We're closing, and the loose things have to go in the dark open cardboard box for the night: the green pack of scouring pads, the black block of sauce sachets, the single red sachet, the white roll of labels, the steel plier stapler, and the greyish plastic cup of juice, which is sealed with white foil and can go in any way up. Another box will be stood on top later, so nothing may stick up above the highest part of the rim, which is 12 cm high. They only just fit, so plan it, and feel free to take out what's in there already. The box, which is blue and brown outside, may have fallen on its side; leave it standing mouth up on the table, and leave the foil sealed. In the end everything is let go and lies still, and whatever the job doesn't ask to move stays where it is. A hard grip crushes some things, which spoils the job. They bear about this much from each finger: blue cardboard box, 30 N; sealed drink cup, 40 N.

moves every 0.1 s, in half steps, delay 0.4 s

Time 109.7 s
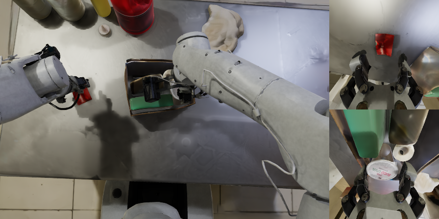C585 R519693280496599490484509598090e562581240 L431704282497600509592500539081e408580236

R540464499505510503500 L502522500
R560476492505514505500e571478478 L502520502
R572478492505516505500e581480472 L502520500
R567476491505516505500 L502512500
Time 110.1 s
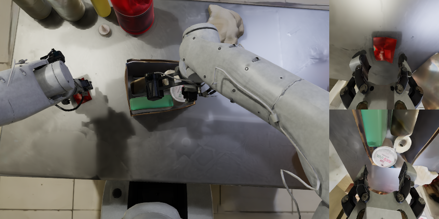C585 R522681280495599490486509599090e568574237 L431713281497600508592500539081e409586238

R567478491505516505500 L502504500
R570478492505516505500
R570478492505518505500 Le513494504
R568478493507518505500 Le515492506
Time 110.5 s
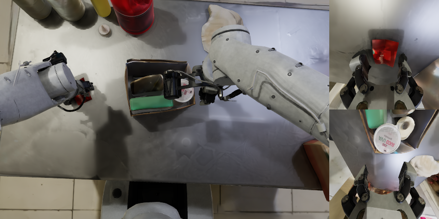C585 R535677278491599494496506600090e580570231 L431716281497600508592500539081e410588239

R568478493507516505500
R564478493505516505500
R556482497505514503500
R548484498505512503500e545506464
